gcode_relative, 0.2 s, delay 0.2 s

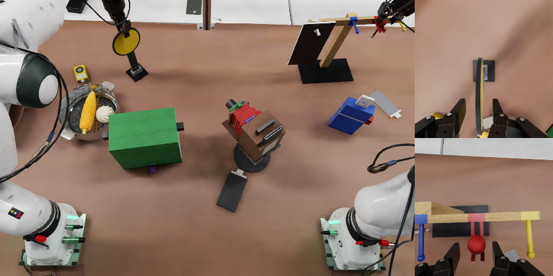R 692 -654 335, 23 3 -97, 9 -100 -1, 49. L 689 329 262, -2 1 -100, -74 -67 1, 40. Camera -151 -7 1105, 42 0 -91, 2 -100 1

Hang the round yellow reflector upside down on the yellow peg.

T1 G91 G1 X-1.1 Y-0.4 Z5.4 A0.0 B0.0 C0.0 S48.4
T2 G91 G1 X-0.4 Y0.1 Z0.4 A0.0 B0.0 C0.0 S39.7
